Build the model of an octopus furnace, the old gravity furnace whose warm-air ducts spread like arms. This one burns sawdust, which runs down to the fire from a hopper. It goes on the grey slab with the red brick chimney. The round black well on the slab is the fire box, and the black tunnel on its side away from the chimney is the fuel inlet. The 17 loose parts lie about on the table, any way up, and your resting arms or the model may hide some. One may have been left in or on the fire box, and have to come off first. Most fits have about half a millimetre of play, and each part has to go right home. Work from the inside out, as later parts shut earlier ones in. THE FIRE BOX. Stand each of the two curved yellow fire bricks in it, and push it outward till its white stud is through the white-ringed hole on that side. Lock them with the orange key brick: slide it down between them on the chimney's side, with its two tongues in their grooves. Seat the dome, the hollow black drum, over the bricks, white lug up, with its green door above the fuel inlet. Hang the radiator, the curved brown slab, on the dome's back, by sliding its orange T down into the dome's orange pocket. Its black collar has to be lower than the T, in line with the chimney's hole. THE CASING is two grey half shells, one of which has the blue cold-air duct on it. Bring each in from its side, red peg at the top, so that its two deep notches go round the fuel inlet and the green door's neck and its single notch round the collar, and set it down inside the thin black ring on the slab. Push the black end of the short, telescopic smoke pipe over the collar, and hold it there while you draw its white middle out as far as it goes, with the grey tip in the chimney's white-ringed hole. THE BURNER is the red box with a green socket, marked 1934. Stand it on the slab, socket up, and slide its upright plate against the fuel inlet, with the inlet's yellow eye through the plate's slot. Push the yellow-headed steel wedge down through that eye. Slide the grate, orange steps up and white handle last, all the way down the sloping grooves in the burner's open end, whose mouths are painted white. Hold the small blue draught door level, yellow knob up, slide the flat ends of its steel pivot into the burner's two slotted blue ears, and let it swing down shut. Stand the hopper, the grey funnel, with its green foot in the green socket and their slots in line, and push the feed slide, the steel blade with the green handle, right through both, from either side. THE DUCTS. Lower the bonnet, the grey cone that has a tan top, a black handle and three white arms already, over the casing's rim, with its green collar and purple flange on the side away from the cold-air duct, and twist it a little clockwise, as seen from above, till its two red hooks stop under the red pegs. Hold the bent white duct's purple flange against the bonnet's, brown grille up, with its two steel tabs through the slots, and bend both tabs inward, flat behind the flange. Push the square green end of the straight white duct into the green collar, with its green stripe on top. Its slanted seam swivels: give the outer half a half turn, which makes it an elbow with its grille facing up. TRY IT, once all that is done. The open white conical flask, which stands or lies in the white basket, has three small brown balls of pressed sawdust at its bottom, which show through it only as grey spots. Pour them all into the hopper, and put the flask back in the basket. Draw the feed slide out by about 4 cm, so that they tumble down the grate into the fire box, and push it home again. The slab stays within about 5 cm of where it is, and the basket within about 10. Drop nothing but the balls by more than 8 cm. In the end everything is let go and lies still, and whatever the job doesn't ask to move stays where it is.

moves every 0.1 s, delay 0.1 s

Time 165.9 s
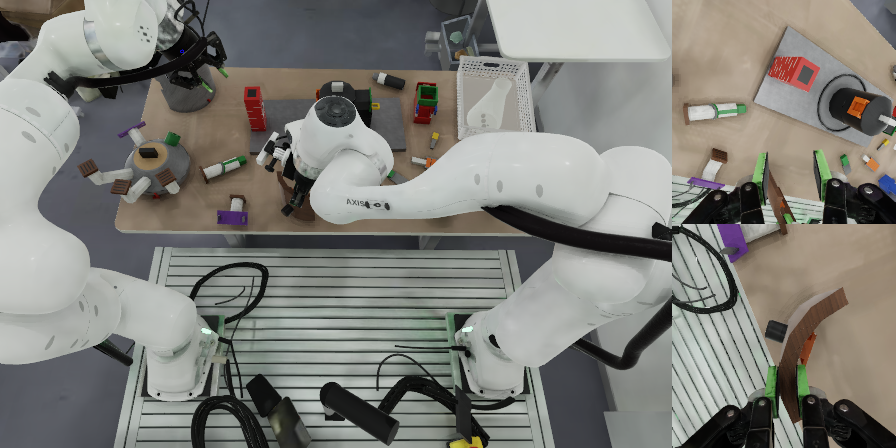C564 R477716375475597508530500595014e590617311 L432678428529593522578463551040e395615295

R489470528499508500490
R484465536499510499490
R483461541499512499490
R482458546500514499490
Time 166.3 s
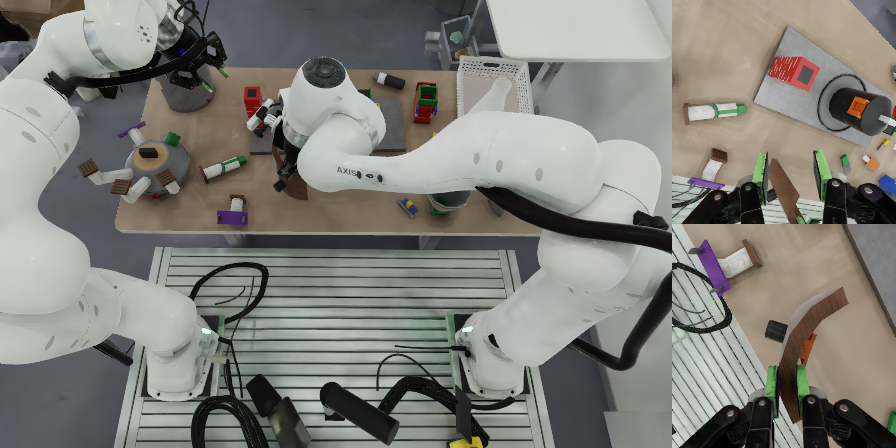C564 R472703387476597510543502590014e586619316 L432678428529593522578463551040e395615295

R483460547500514500490
R486468551499515499490
R489473556499515499490
R495484557500514499490
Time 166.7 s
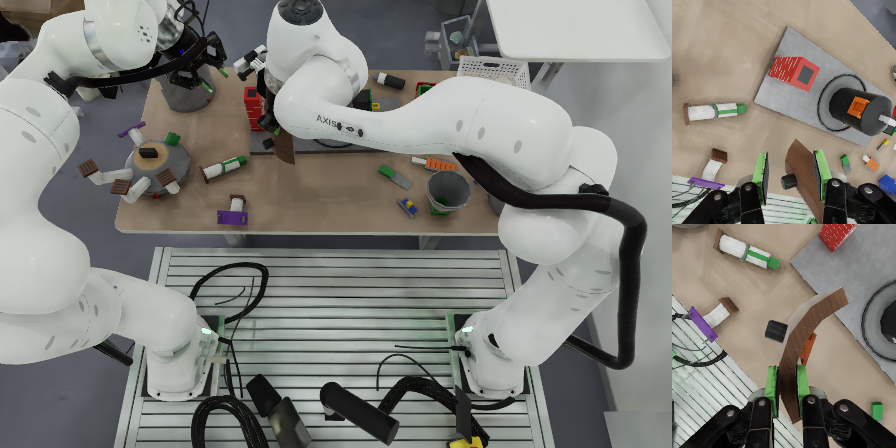C564 R466688407479597514562502579014e577625327 L432678428529593522578463551040e395615295

R497489553500513500490
R504496552500514499490
R506499557501515499490
R518507553501516499490
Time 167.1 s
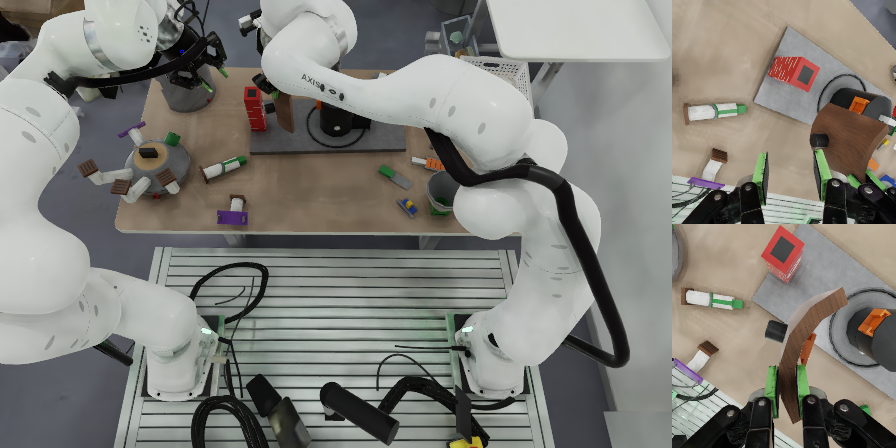C564 R466685430483597518577501564014e568635339 L432678428529593522578463551040e395615295

R527512547501517500490
R535517529501515500490
R534520516502511500490
R525525503502507500490
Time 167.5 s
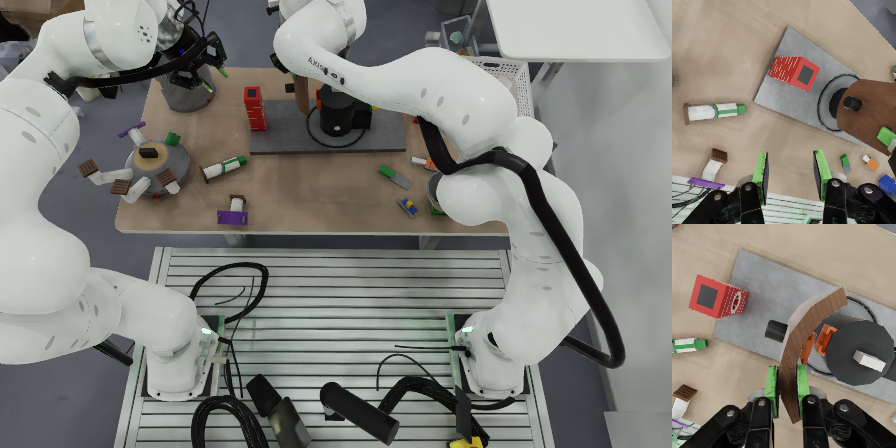C564 R477691447489597523590500544014e566640346 L432678428529593522578463551040e395615295

R518524502501503500490
R509520502
R505514502
R501504501
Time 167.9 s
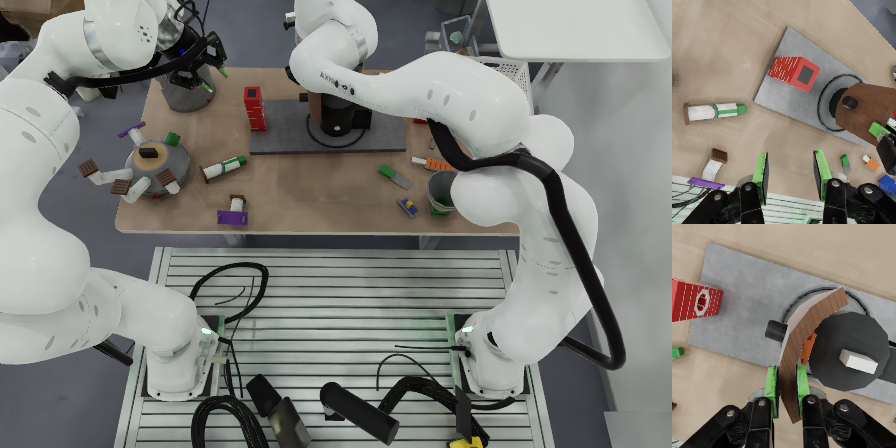C564 R484701448491597524592499540014e570636343 L432678428529593522578463551040e395615295

hold
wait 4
R501500500
R502502500
R503504500
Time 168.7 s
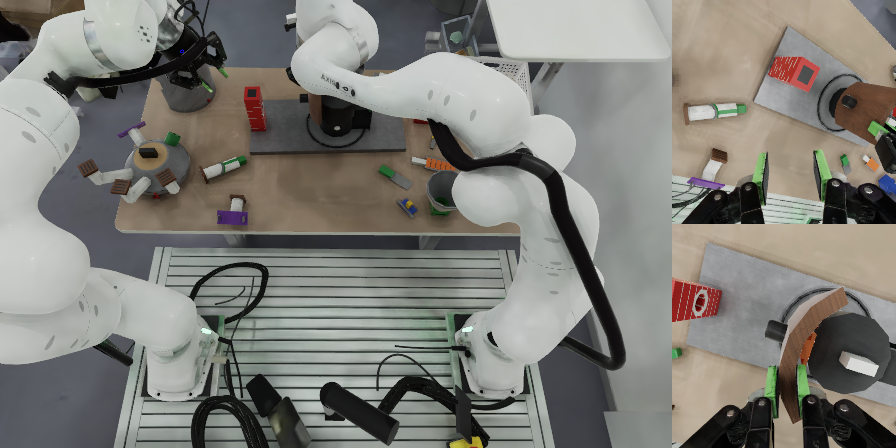C564 R484702448490597524592499540014e571635343 L432678428529593522578463551040e395615295

R502504500
hold
R500503500
R500506500
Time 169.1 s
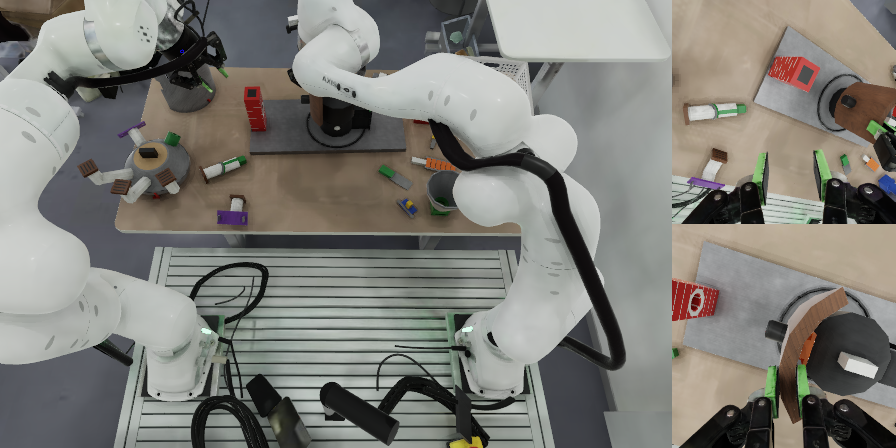C564 R485703448490597524592499540014e571635343 L432678428529593522578463551040e395615295

R499508500
R499508500
R500507500
R500508500
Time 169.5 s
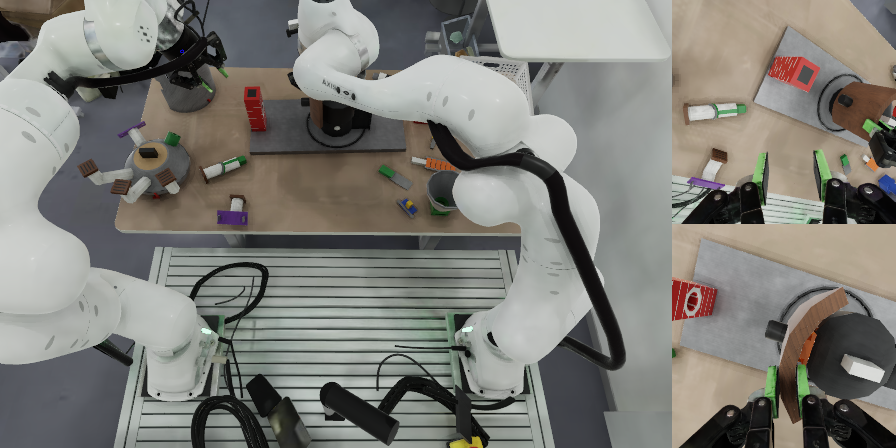C564 R485706448490597524592499540014e571635343 L432678428529593522578463551040e395615295

R500507500
R500507501
R500508501
R499508501
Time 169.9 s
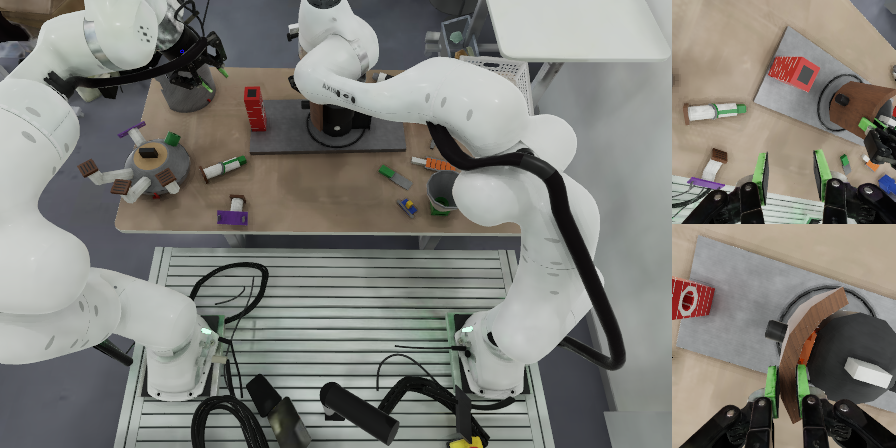C564 R485708448490597524591499540014e571635343 L432678428529593522578463551040e395615295

R499508500
R500507500
R500508500
R500507501
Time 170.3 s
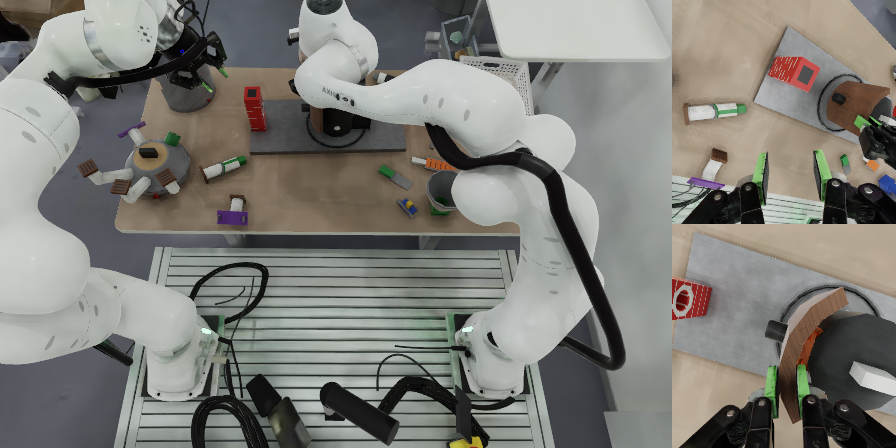C564 R485712448490597524591499540014e571636343 L432678428529593522578463551040e395615295

R500504501
R500504501
R500504500
R500504500
R500504501
R500504501
R500504500
R500504500
R500502500
R500500500
R500500500500500500524
R500501500500500500524
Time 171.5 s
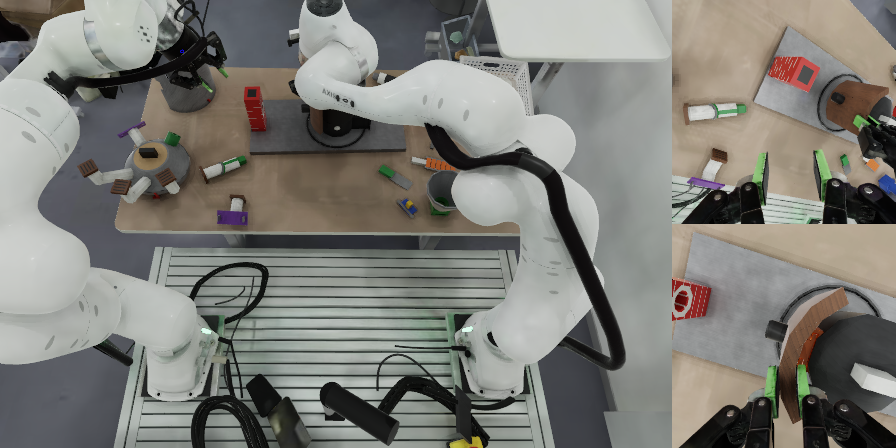C564 R485712448490597524592499540015e571636343 L432678428529593522578463551040e395615295

R500500500500500500524
R500500500500500500514
R501491498500500500505
R502483496
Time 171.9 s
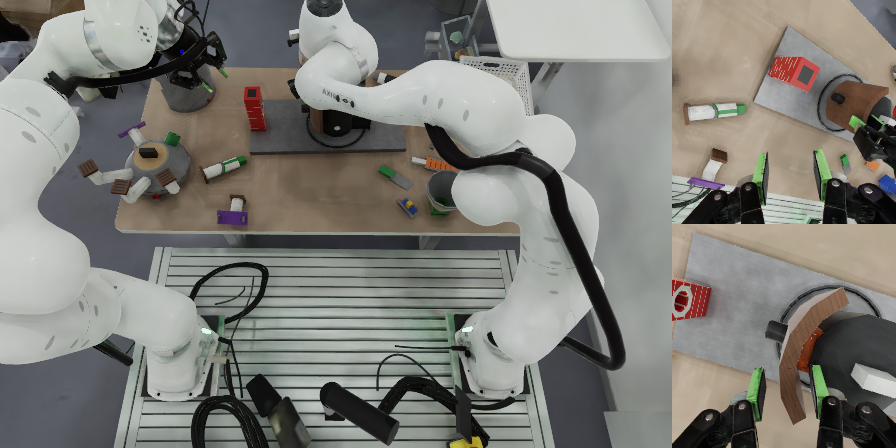C564 R485712448490596524592499540039e571635343 L432678428529593522578463551040e395615295

R510473490500501500500
R516470486499502500500
R534479480497505500494
R548489477496508501494
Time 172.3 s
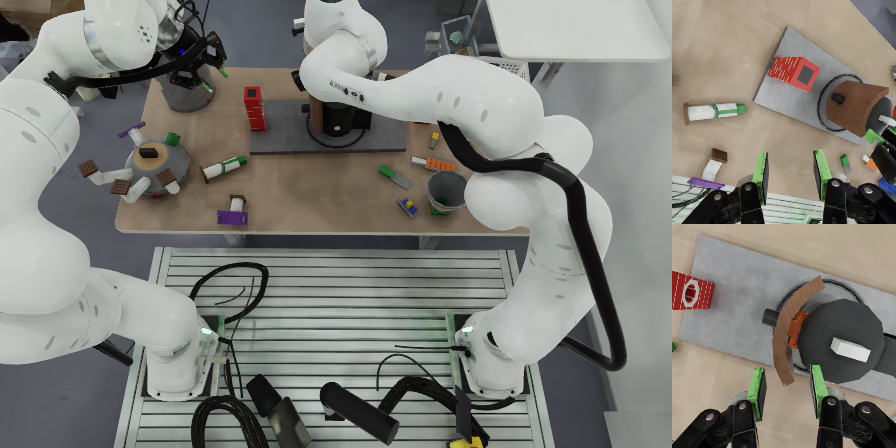C564 R490701444491597524593500538038e576630338 L432678428529593522578463551040e395615295

R557498475496509501500
R557499474496509502500
R555500474496509502500
R556500476496509501500
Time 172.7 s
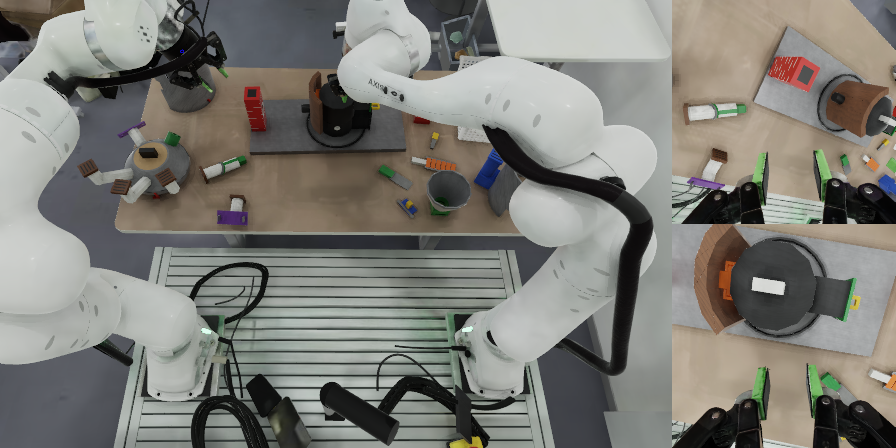C564 R513699435493598519597502525032e588621326 L432678428529593522578463551040e395615295

R556500475496509501500
R556499474496509501500
R557499475496509501500
R557499474496509500500
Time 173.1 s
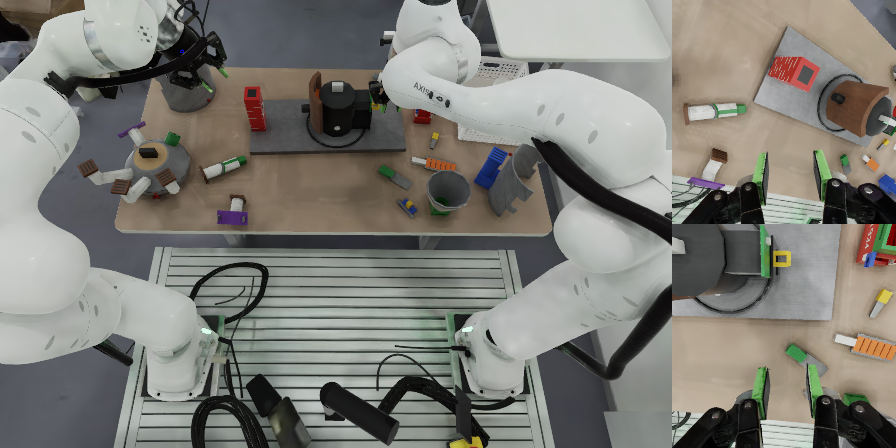C564 R538699427494599515599504511032e600616314 L432678428529593522578463551040e395615295

R555499475496509500500
R556499475496509500500
R557499475497509500500
R557499475497509500500
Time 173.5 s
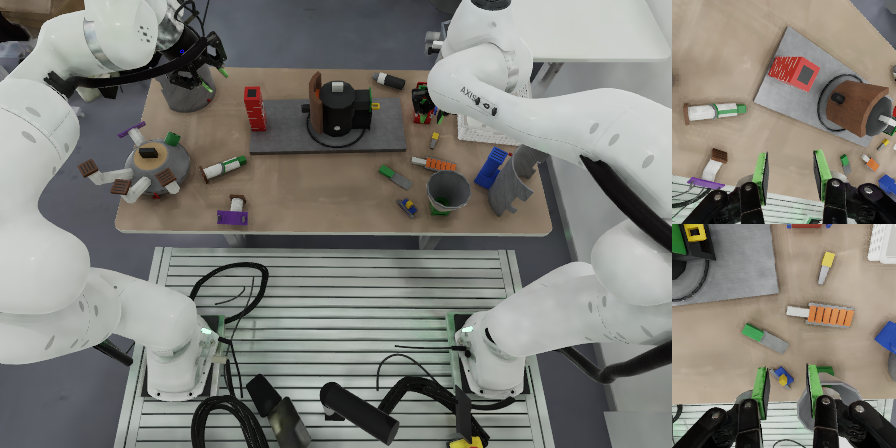C564 R562698417496599510600504497032e609615301 L432678428529593522578463551040e395615295

R556499475496509500500
R556499476496510500500
R556499477497509499500
R557499475497509499500
